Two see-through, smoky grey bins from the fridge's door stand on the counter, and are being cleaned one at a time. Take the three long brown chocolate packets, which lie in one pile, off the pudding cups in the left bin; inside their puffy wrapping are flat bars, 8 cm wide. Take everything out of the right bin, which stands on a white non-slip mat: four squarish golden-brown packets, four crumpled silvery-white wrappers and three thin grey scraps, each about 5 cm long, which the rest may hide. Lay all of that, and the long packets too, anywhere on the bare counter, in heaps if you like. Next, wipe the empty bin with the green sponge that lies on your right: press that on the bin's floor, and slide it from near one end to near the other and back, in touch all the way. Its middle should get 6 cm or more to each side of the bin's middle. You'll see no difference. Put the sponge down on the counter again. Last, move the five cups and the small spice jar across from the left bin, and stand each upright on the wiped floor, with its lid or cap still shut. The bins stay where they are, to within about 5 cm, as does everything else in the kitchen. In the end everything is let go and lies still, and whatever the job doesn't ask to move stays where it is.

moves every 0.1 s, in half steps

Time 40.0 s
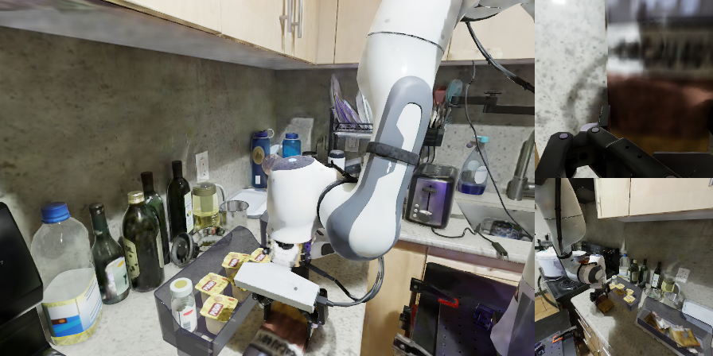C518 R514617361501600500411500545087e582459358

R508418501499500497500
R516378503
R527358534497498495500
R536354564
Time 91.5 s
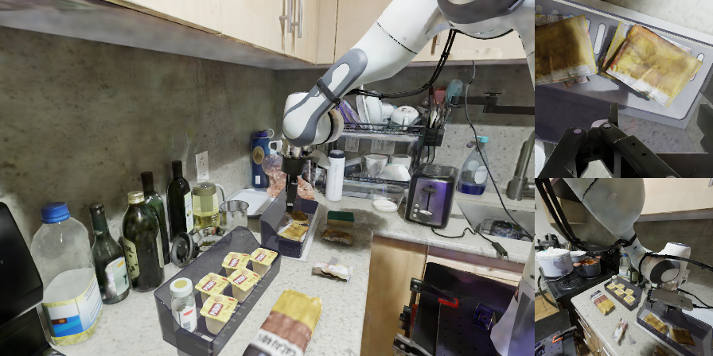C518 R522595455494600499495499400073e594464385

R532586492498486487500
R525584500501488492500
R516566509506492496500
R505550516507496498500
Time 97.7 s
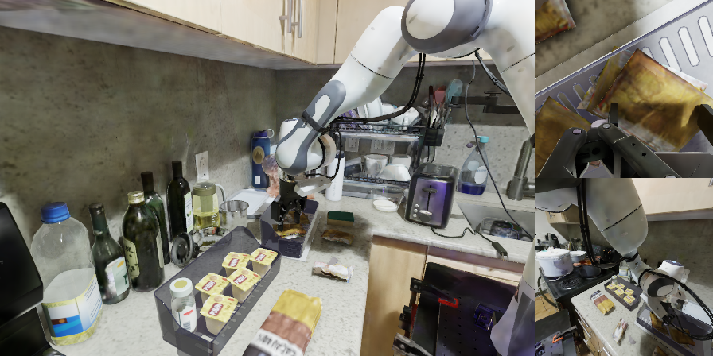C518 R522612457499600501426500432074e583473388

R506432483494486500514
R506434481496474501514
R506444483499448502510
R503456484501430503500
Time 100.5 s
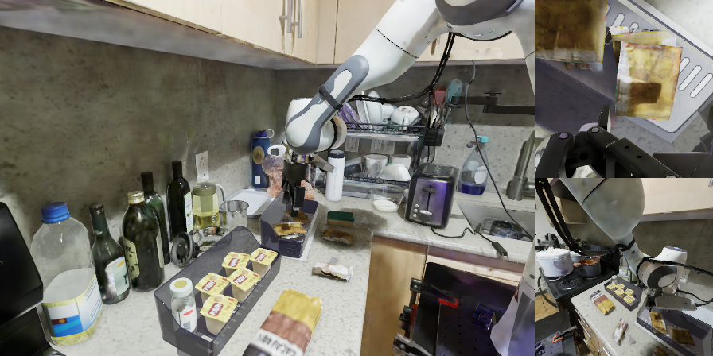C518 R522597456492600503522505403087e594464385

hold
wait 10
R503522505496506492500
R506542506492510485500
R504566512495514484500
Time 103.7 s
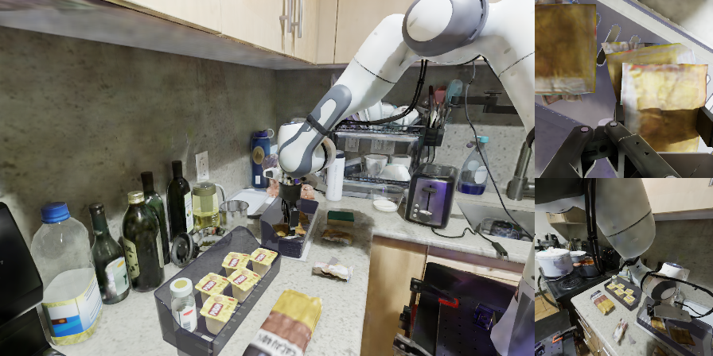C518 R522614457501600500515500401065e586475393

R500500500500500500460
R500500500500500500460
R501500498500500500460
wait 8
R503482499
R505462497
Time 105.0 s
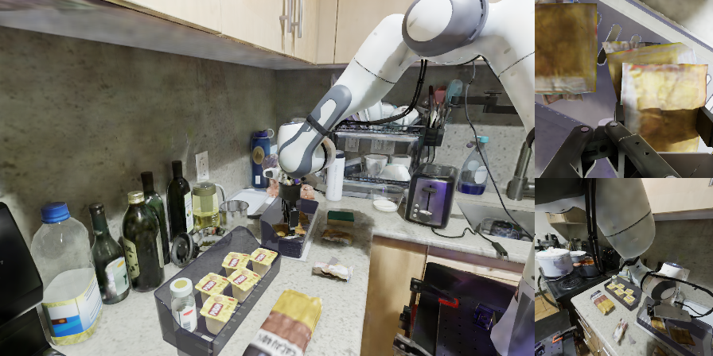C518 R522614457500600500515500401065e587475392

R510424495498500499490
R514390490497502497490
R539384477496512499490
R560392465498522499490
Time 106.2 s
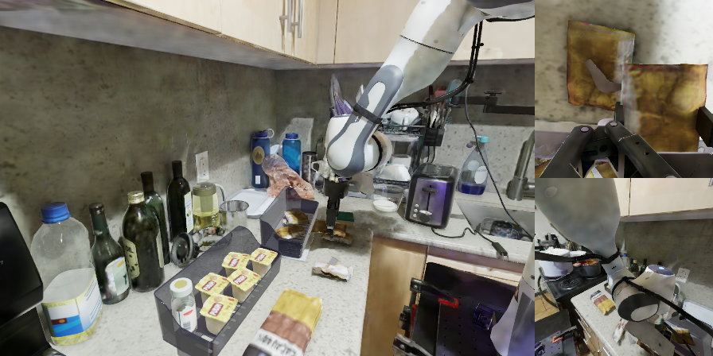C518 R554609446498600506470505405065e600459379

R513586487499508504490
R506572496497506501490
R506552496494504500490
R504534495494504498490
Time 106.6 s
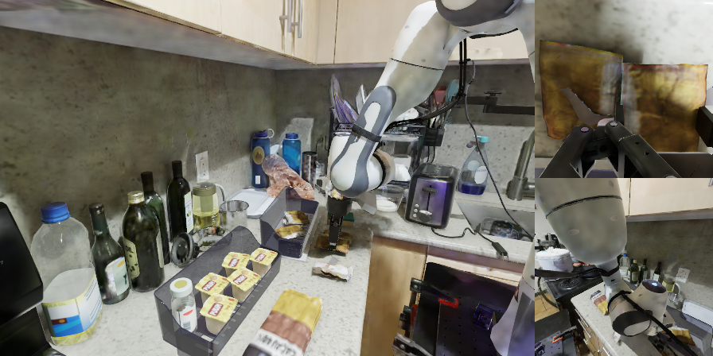C518 R556619443499600504467504406065e597463385

R506520494492502498490
R508512490491502497490
R507506492492502498518
R504502493492502498518
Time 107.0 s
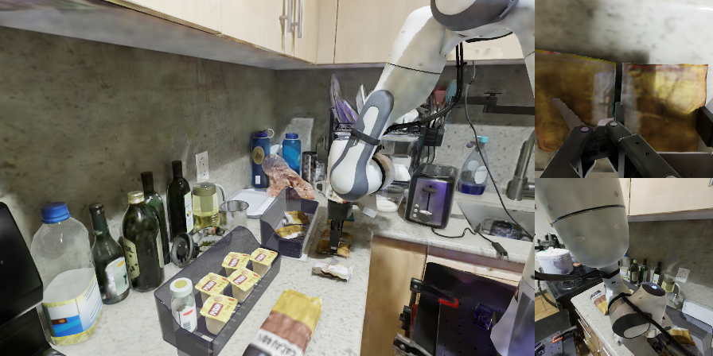C518 R557622442500600503467503406065e596465386

R503500497492502498518
R503498497494502498511
R503498499494502498500
R503498499494502498500
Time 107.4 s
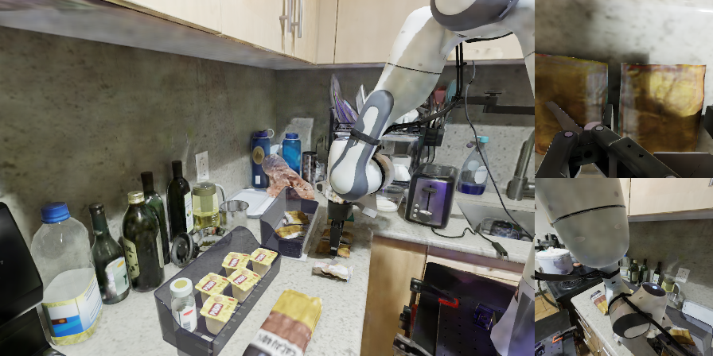C518 R557622442500600502467502406083e596465386

hold
hold
hold
hold
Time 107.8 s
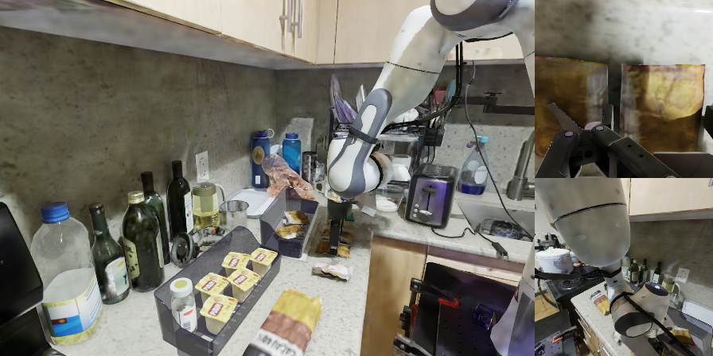C518 R557622442501600500466501406082e596465386

hold
hold
hold
hold
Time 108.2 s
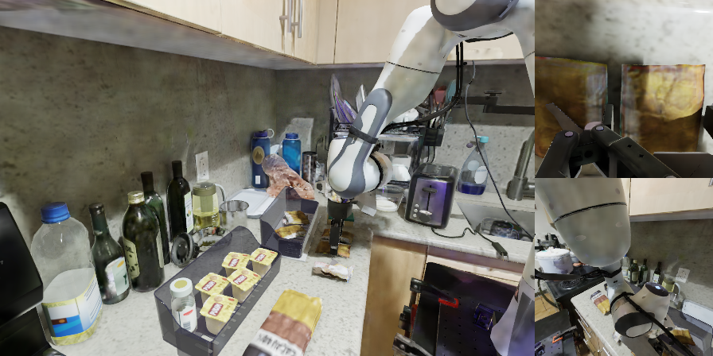C518 R557622442501600500466500406082e596465386

hold
hold
R501482496
R501464496
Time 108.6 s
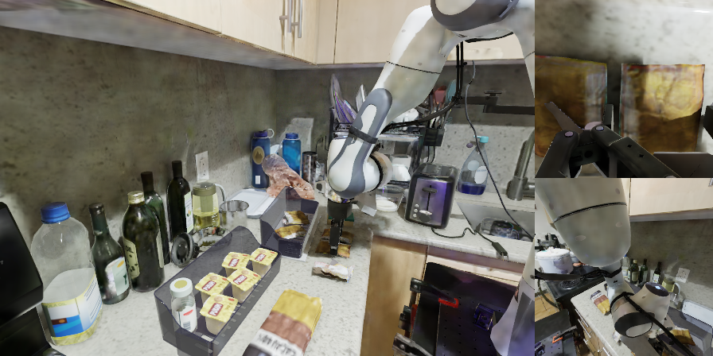C518 R557621442501600500467500406082e597464385

R504418493498500499505
R508378490496500499505
R492350498498492499500
R480336504500484500500
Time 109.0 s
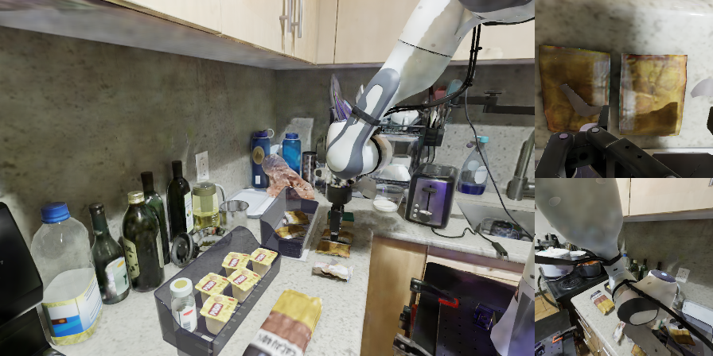C518 R556608442502600498469498405087e601459379

R442362523503466503500
R410392542504452508500
R381438560506440508500
R366474574507434511500
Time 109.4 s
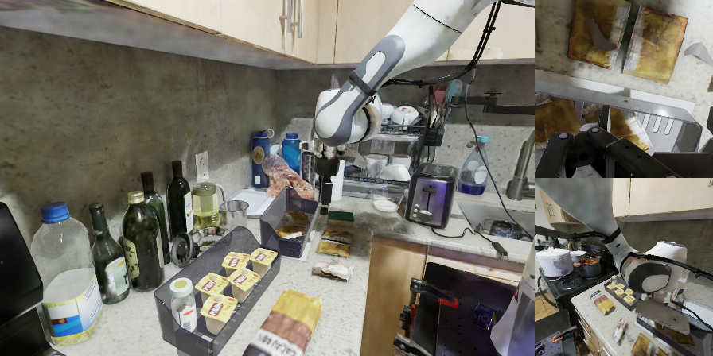C518 R544590447498600501493501400087e604455373

R373500574506440508500
R385516569504446506500
R412520557503460505500
R433518550503470503500
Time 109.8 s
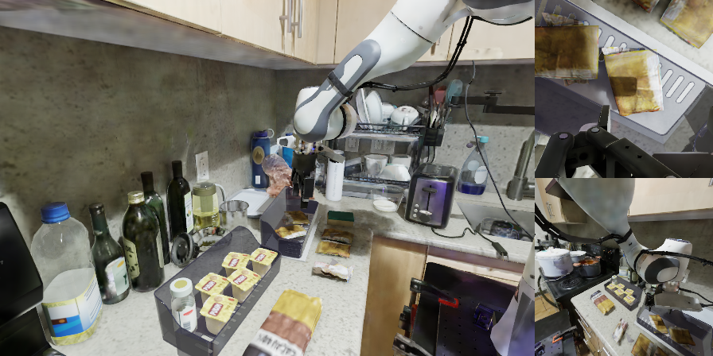C518 R528590455493600502519504402087e598460379

R456512538502480501500
R469506530502486501500
R482502522502492501500
R491502516
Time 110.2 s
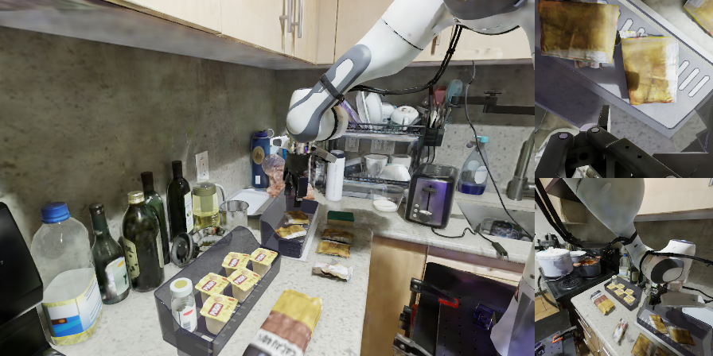C518 R523590459492600502526504403087e596462383

R495504509
R498504508
R498504506
R498504506
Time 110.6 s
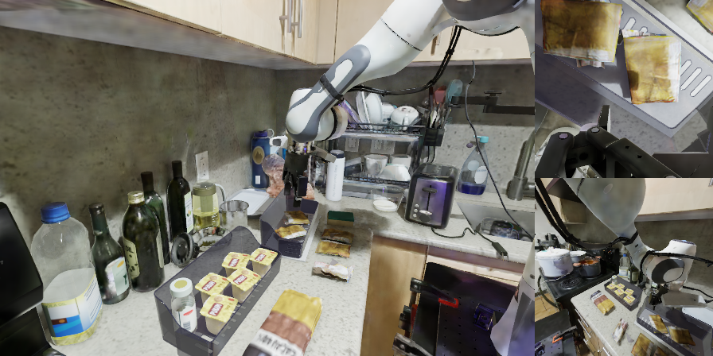C518 R523590459491600502526505404087e596463383

R499504504
R501502504
hold
hold
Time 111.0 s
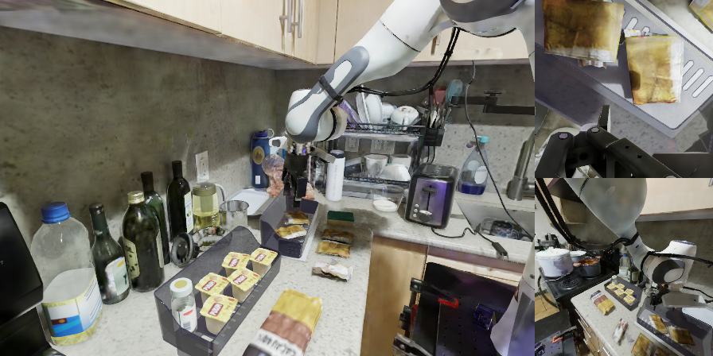C518 R523591460492600502527505404087e595463384

hold
hold
hold
R502516492501496490500
R502532488502492480500
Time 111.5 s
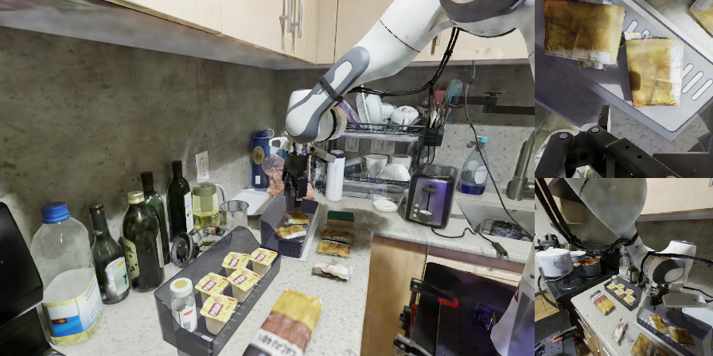C518 R524591459494600503529504404087e595464384

R501568484506486468500
R497598482509484461500
R491610497511488472500
R485608514511494485500
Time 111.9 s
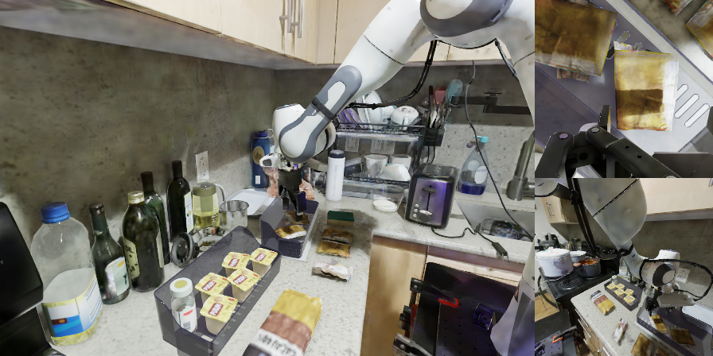C518 R524604456510599506538502407087e589469387

R487590525509500497500
R490574530509502503500
R494554523508502502500
R495540515506502502500
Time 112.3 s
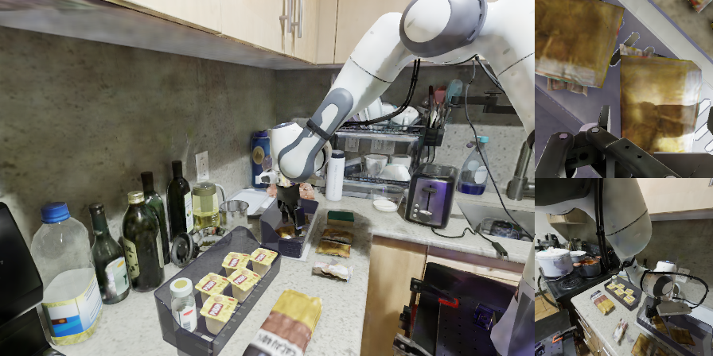C518 R525615458511599507538502408087e584475391

R496524505504502499500
R498514499503504499500
R499506497
R499504497
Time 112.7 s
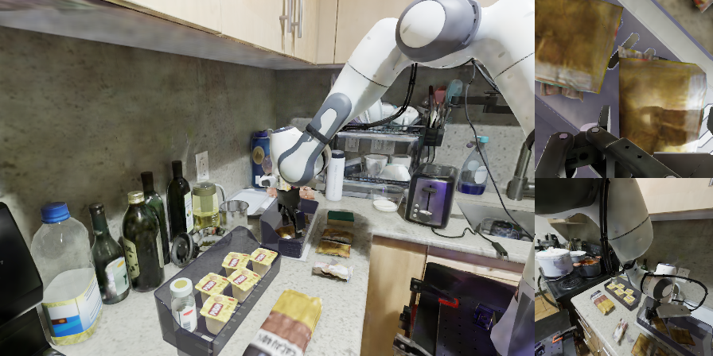C518 R525617458512599506538501408087e583477392

hold
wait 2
R499502497
R499502497503502499460
R499502497502500501460
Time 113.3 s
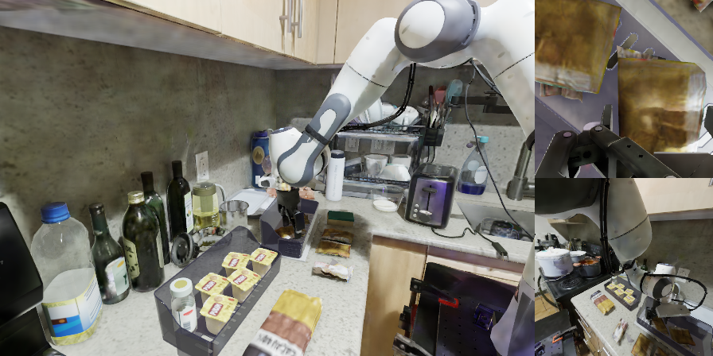C518 R525617458513599507537502407079e582477391

R501502498500500500460
R500500500499500502460
R502500501499500502460
R500500500499500502460
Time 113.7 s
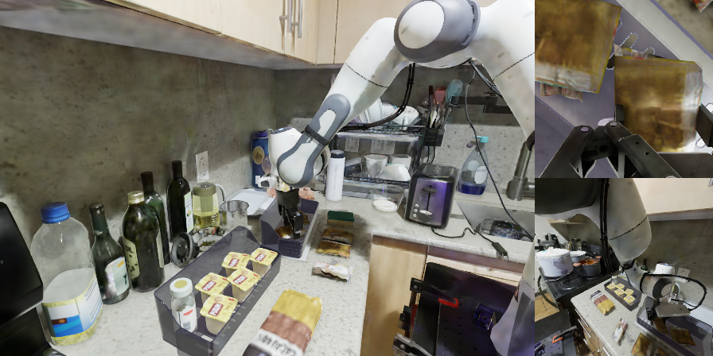C518 R525617458513599508537502407065e582477391

R501500498499500502460
R501500498499500502460
hold
hold
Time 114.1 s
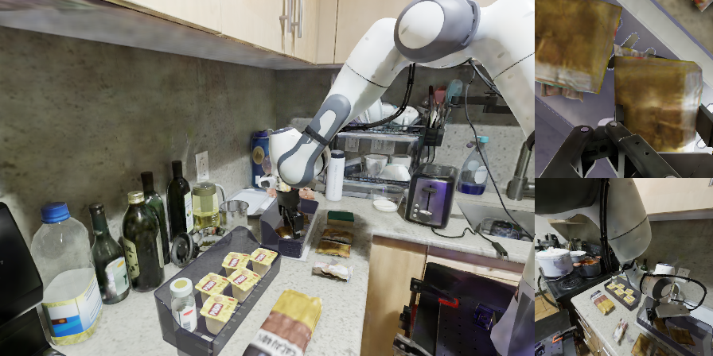C518 R525618458513599508537503407065e582477391

hold
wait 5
R499478497
R498460499498498499490
R499420497497498497490
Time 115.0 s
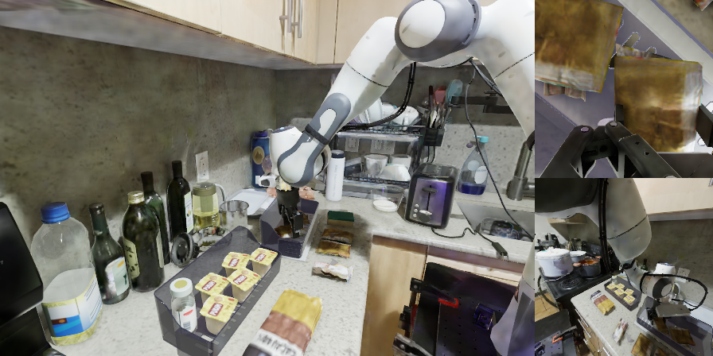C518 R524616459512599508537503407065e583476390

R502386494495498496490
R520376483495508496490
R535380478497516497490
R573416459498540499490
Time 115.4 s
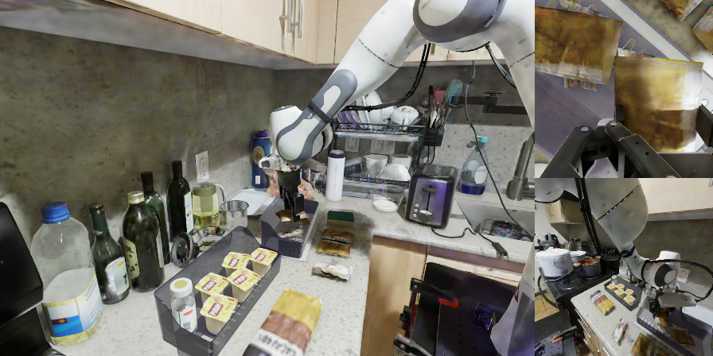C518 R526601458512599507532503405065e588469386

R605448442500562500490
R634478431499582502490
R648494427501592504490
R630526437504584508490
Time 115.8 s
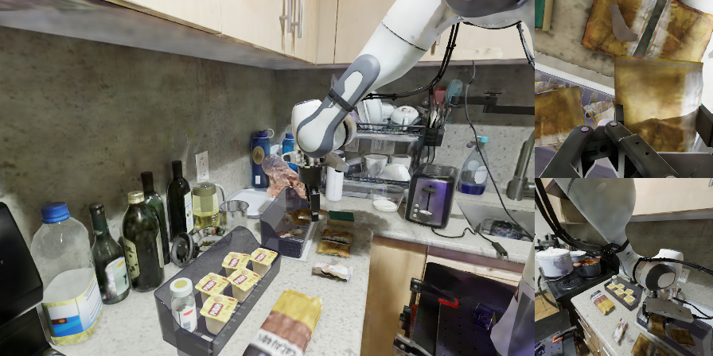C518 R543599451512599501494501400065e595461380

R610552446506572506490
R571576462504550506490
R539592477503532503490
R514580490502518501490
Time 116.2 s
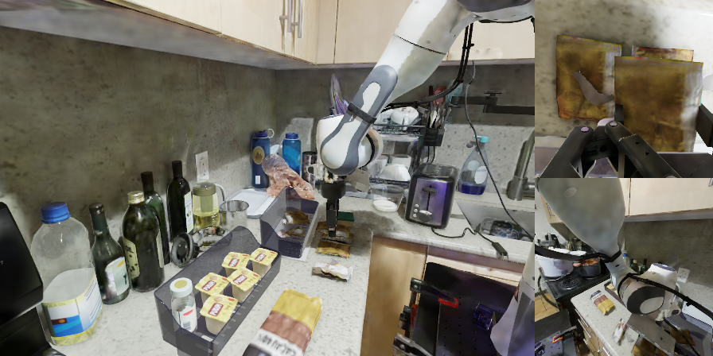C518 R555608444509600500471502404065e598459379

R501572498501510498490
R497552501499506497490
R499538502
R500522500496502494490
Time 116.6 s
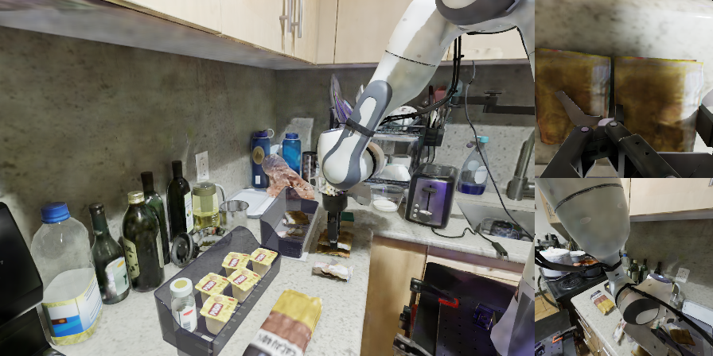C518 R557617442510599498468501405065e595463383

R504514495494502494490
R503508499496502494518
R500504500496502494518
R499502504497502495518
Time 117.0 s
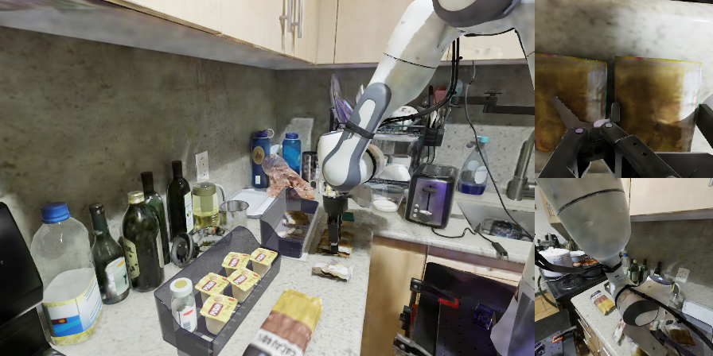C518 R558618441510599497468501405071e594463383

R499502504497502495511
R499502504497502495500
R499502504497502495500
R496502505
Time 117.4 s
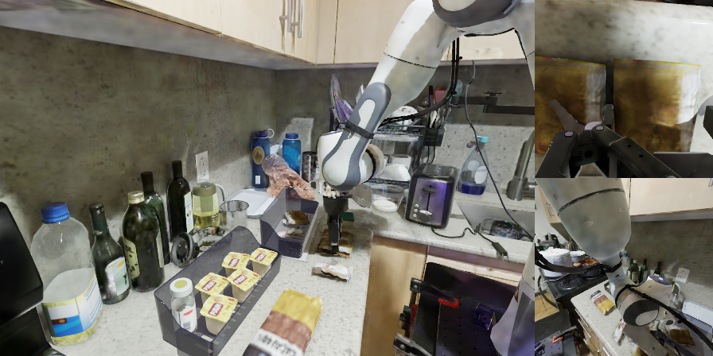C518 R558618441511599496467500405082e594464384

R496502507
R496502505
R497502503
hold
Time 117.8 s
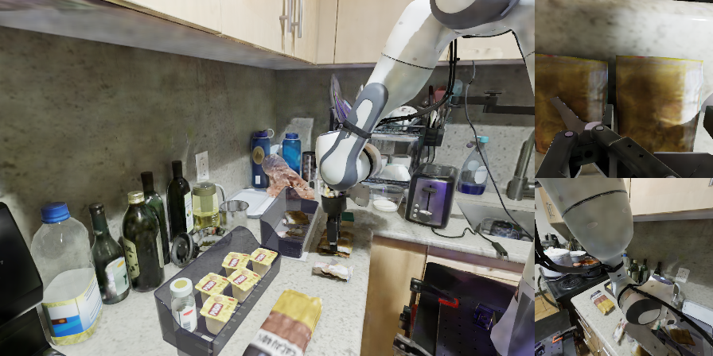C518 R557618441512599496467500406082e594464384

hold
hold
hold
hold
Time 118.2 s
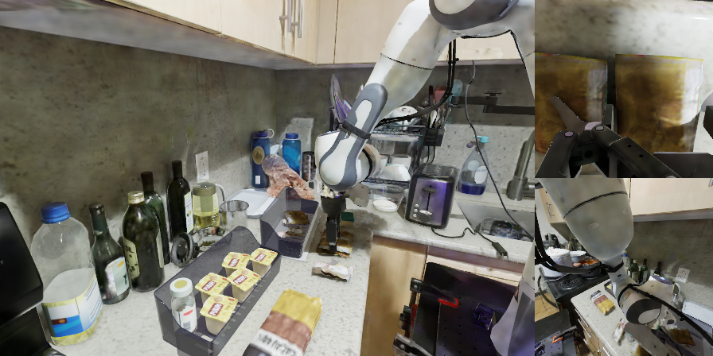C518 R557619441513599496467500406082e593464384

hold
hold
hold
R501482498
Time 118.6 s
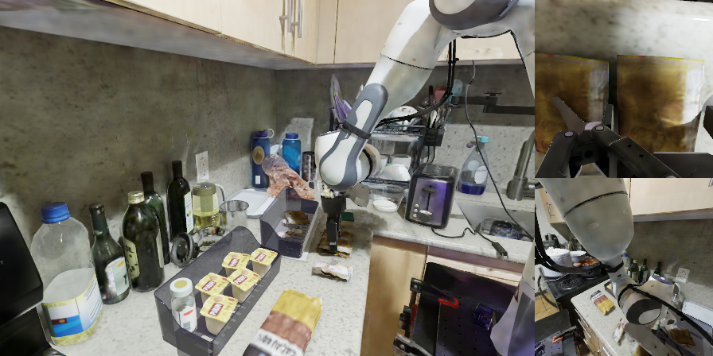C518 R557619442513599496467500406082e594464384

R501464496
R504424495498500499505
R505386491496500499505
R496362507497508501500
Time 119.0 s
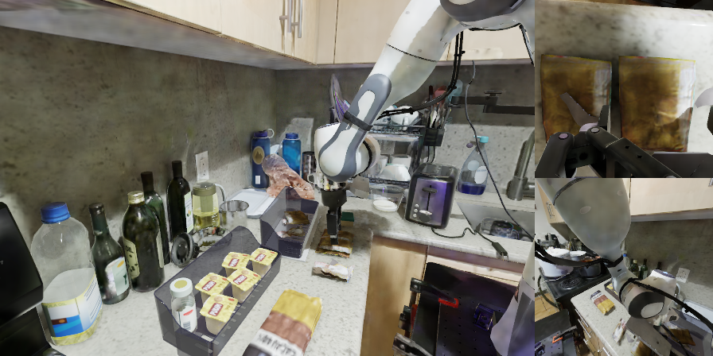C518 R558611442514599495466500406087e596461381

R483352520499514504500
R458376556503528511500
R438406585505540516500
R421450617506552521500
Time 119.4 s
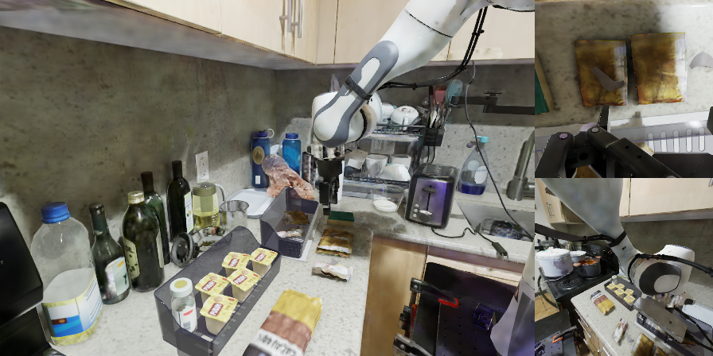C518 R552591451509599497454501411087e601457375

R413482638506558521500
R411506643504558520500
R411520643504556520500
R419524625503548518500
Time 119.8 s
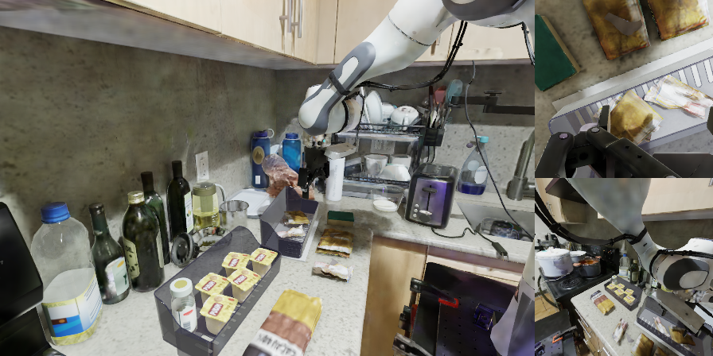C518 R541588470500600500431500428087e596462382

R428520609501540515500
R445516585500530513500
R457510566501524511500
R470508545499516510500
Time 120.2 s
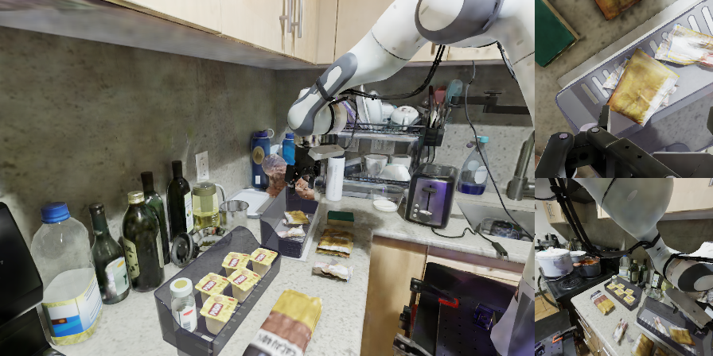C518 R533590481496600503421498439087e591469389

R479506531498512508500
R487504519498508508500
R492504512496504505500
R495504509496504505500
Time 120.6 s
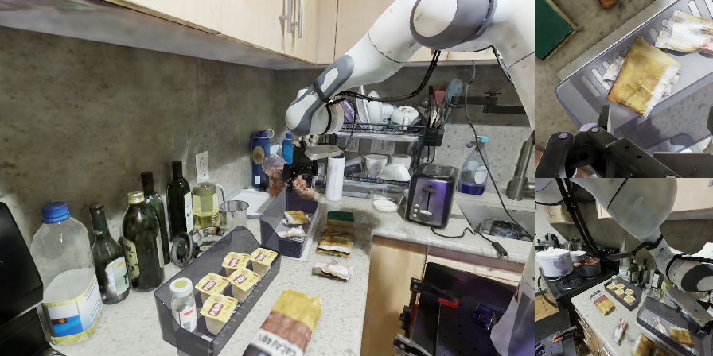C518 R532590484495600504419498441087e590470390

R496504507496502505500
R496504505496502505500
R496506505496502505500
R499506504
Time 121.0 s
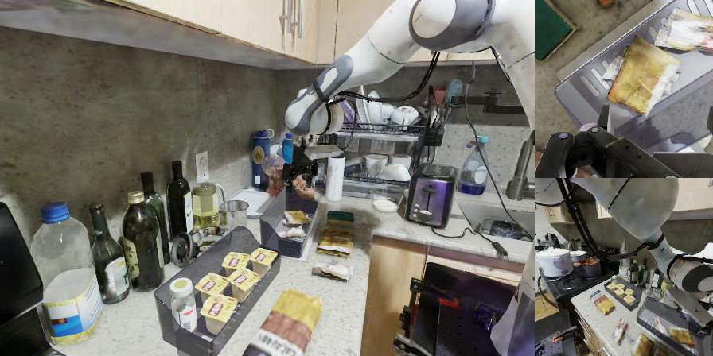C518 R531590484494600503418497442087e590471391

R497504503
hold
R494500498
R497498497
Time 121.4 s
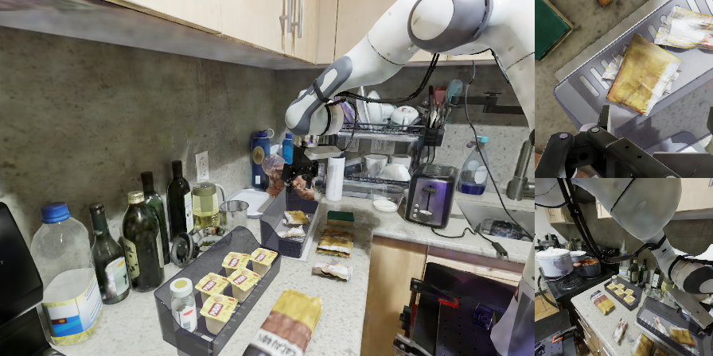C518 R531591485493600502418495443087e590472392

hold
hold
hold
hold
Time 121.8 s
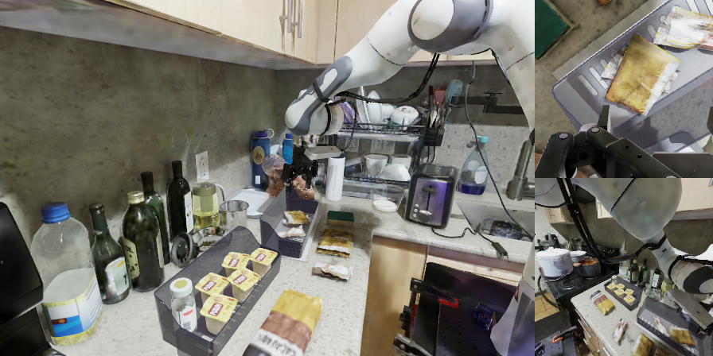C518 R531591485492600502419495442087e590472392

hold
R501512496499512497500
R504528495496522494500
R505562491496540488500
R505592491495552484500
R497608503498544487500
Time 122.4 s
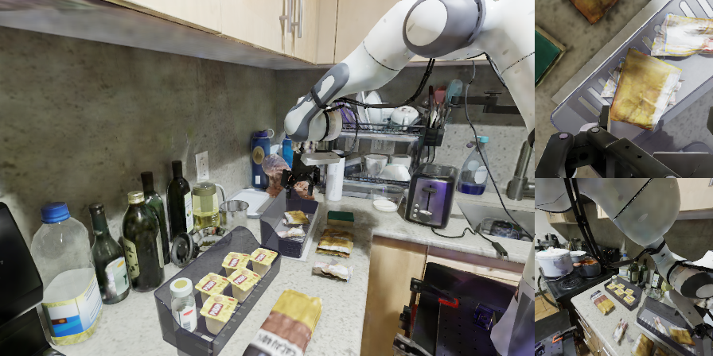C518 R532598482496600499411496455087e588474393

R490612518505532491500
R489596528510520495500
R490582530511514497500
R494560523509510499500
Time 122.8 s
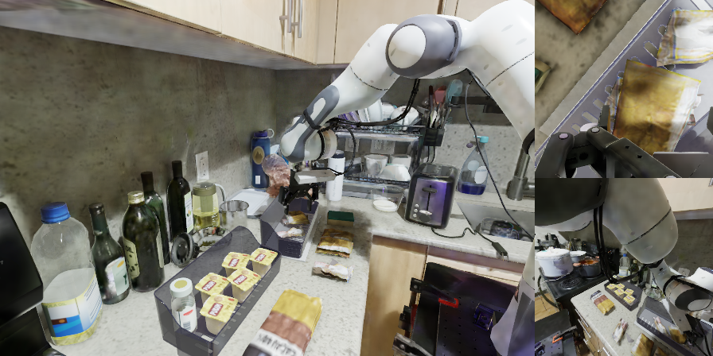C518 R531613482498600499407498463087e584482397

R494546517507508498500
R498528512505506497500
R502516507504506495500
R502508507504506495500
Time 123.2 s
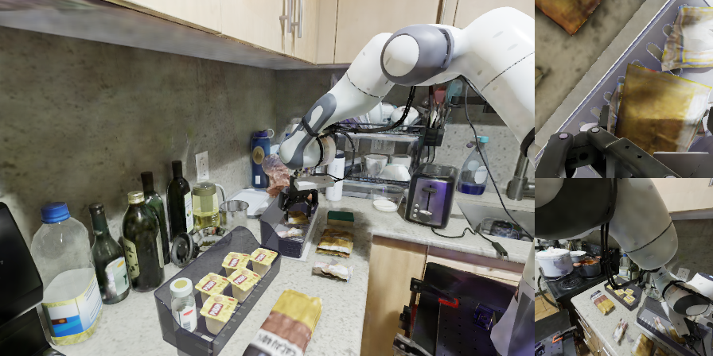C518 R531617482498600498407498463087e583485399

R503506505504506495500
R503504505504506495500
R503504505504506495500
R503504505504506495500
R503504505504506495500
R503504505504506495460
R501504504503504497460
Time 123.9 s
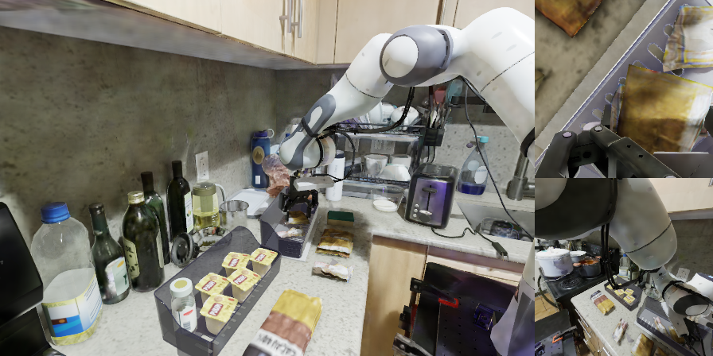C518 R532618483499600498406499465084e582485399

R501502504503502497460
R501502504503502499460
R501500504501500498460
R501500503500500500460
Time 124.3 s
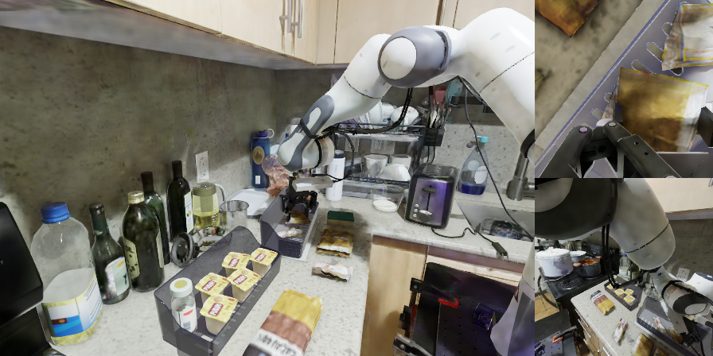C518 R532618483500600499406500466067e581486398

R501500503500500500460
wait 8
R504482499
R505462497
R506424494
